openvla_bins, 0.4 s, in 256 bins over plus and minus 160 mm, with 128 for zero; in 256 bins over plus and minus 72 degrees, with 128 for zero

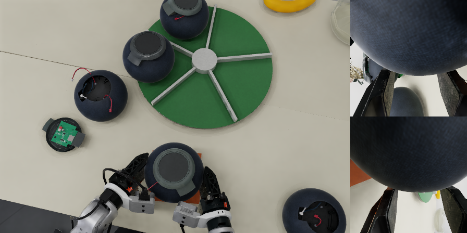R 70 140 749, -18 -74 65, 9 -67 -74, 42. L -71 108 761, 55 -59 60, -8 68 73, 42. Camera 842, 0 -33 -95

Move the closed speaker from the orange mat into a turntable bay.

139 90 138 129 128 128 131 139 90 138 128 128 128 129
